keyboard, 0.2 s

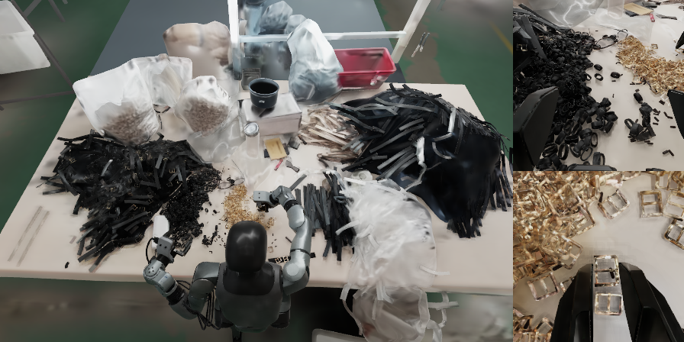R 23 1131 500, -55 83 -1, 3 4 100, 18. L -284 1010 329, 39 27 88, 91 0 -41, 82. Camera 1159, 1 85 53, 100 -1 0

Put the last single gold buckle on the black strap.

R> x7
